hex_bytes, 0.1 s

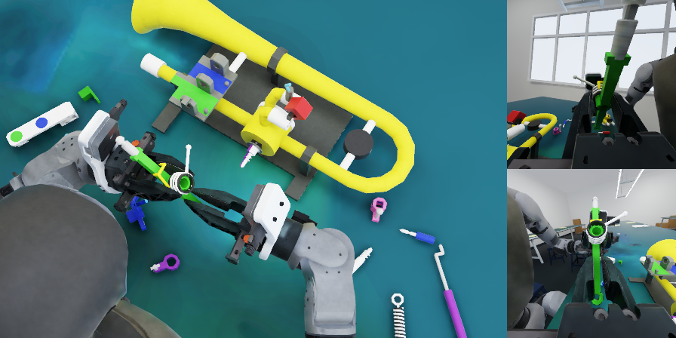R -70 750 249, -91 -9 40, 39 9 92, 10. L -88 717 260, 82 -45 -36, -46 -13 -88, 25. Camera 949, 0 93 36, 100 0 0

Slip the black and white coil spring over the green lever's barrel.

8047FF7FF800800800FFF80080080082A7FD81EEAC
